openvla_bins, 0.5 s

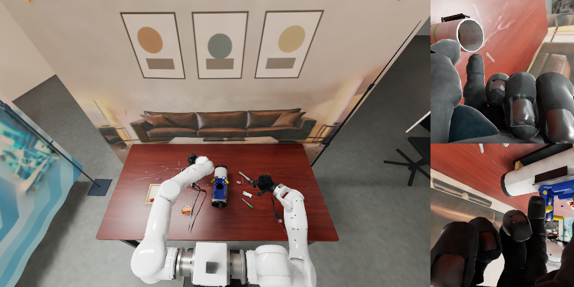R 251 287 1100, -41 67 62, 31 74 -60, 27, tips -53 -135 167, -26 -168 161, -30 -151 102, -14 -149 95, -3 -130 70. L -190 183 1318, -48 74 48, -35 -66 67, 16, tips -19 142 198, -6 156 185, -1 133 118, 2 131 100, 14 126 83. Camera 1282, -2 -63 -77

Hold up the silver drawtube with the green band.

128 128 128 128 128 128 80 128 128 128 128 128 128 128 128 128 128 128 128 128 128 128 117 128 136 135 122 153 49 128 128 128 128 128 128 128 128 128 128 128 128 128 128 128
